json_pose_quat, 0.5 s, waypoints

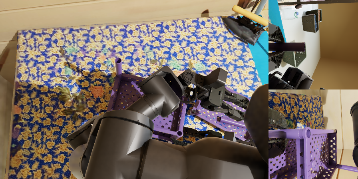R 170 88 115, 2 94 -33, 100 -3 0, 18. L 283 -127 229, -10 -97 -24, -99 9 7, 18. Camera -23 197 1030, 34 7 -94, 24 -97 1
{"right": {"position": [0.170, 0.088, 0.115], "rotation": [0.403, -0.584, -0.570, -0.414], "gripper": 0.018}, "left": {"position": [0.283, -0.127, 0.229], "rotation": [0.472, 0.547, -0.566, 0.397], "gripper": 0.018}}

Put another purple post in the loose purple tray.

{"right": {"rotation": [0.402, -0.584, -0.571, -0.414], "gripper": 0.000}, "left": {"position": [0.287, -0.145, 0.122], "rotation": [0.319, 0.568, -0.732, 0.198], "gripper": 0.000}}
